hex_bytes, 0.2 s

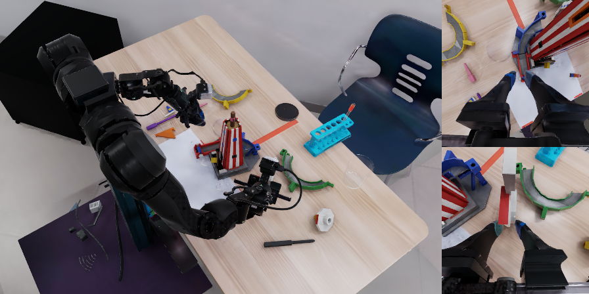R 147 1061 608, 26 70 67, 93 0 -36, 23. L -46 975 775, 57 82 -2, 11 -11 -99, 16. Camera 1094, 1 82 57, 100 -1 0

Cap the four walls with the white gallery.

8118147E4800800800FFF800800800800800800D21
